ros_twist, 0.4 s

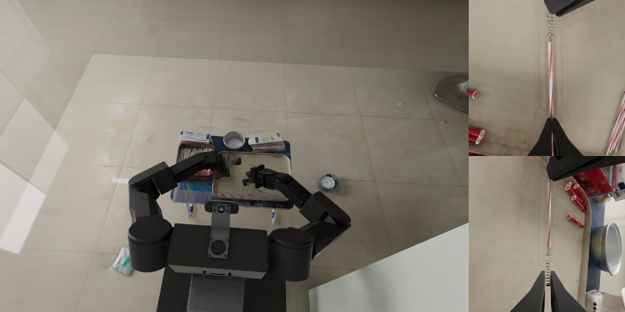R 460 -83 50, 47 64 -61, 68 18 71, 5. L 442 22 54, 8 -33 -94, -97 -25 0, 1. Camera -180 -43 1248, 52 2 -85, 7 -100 1

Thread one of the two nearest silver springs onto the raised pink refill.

right_twist: {linear: {x: 0.003, y: -0.003, z: -0.003}, angular: {x: 0.00, y: 0.00, z: 0.00}}
right_gripper: {position: 0.000}
left_twist: {linear: {x: 0.000, y: -0.002, z: 0.001}, angular: {x: -0.01, y: 0.00, z: 0.00}}
left_gripper: {position: 0.000}
